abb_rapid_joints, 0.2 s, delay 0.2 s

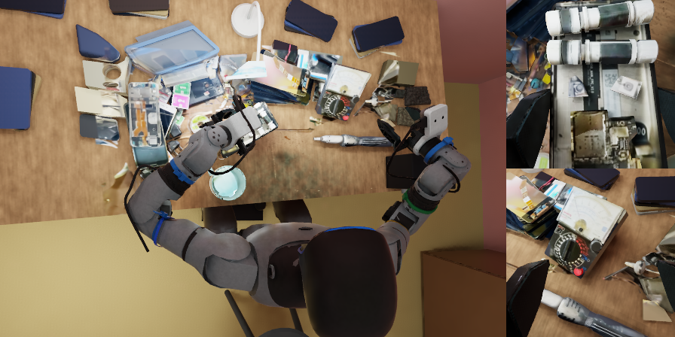R joints -20 -43 -32 -23 -12 79 82, 290 -276 181, 73 32 -60, 37 -93 -5, 82. L joints -40 60 -31 -25 -48 61 -27, 273 70 87, 29 -60 -74, -89 -46 3, 77. Camera 149 199 858, 3 -19 -98, -2 -98 19
T_ROB_R: MoveAbsJ [-20.3,-42.8,-32.0,-22.8,-12.2,78.8,81.8], vmax, fine, tool0;
T_ROB_R: g_MoveTo 81.8;
T_ROB_L: MoveAbsJ [-39.8,60.1,-30.7,-24.5,-47.6,61.0,-26.6], vmax, fine, tool0;
T_ROB_L: g_MoveTo 77.2;

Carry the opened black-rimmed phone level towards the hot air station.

T_ROB_L: MoveAbsJ [-47.2,47.5,-50.6,-15.5,-32.1,47.7,-35.5], vmax, fine, tool0;
T_ROB_L: g_MoveTo 60.3;
